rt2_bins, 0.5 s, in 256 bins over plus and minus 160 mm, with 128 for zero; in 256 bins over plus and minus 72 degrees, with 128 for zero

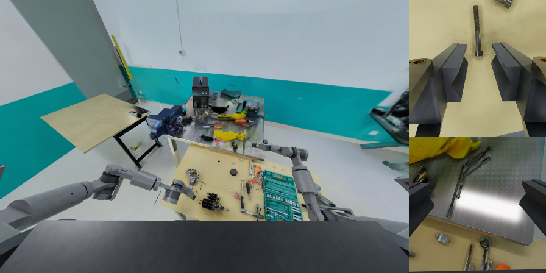R 745 -441 223, 74 1 -67, -1 -100 -2, 74. L 402 116 31, 13 -8 -99, -54 -84 0, 23. Base. Camera 105 1 959, 71 1 -71, 0 -100 -1

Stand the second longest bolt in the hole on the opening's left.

0 128 128 128 128 128 128 0 132 126 135 109 99 131 170 128 128 128
